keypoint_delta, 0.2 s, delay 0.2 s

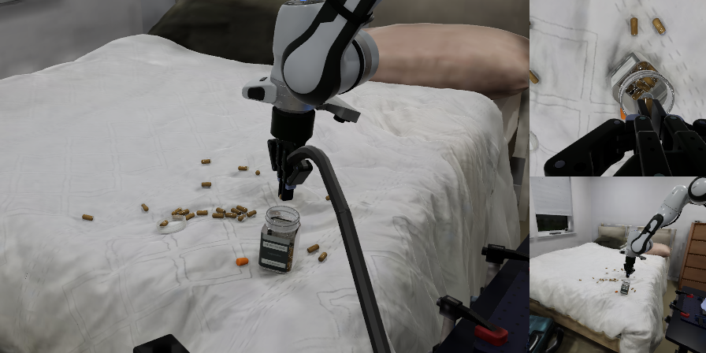R 38 536 1191, -7 100 6, 42 8 -90, 10. Camera 687, 0 39 92, 100 0 0

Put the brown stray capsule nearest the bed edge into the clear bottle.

R505495488498500494490499511
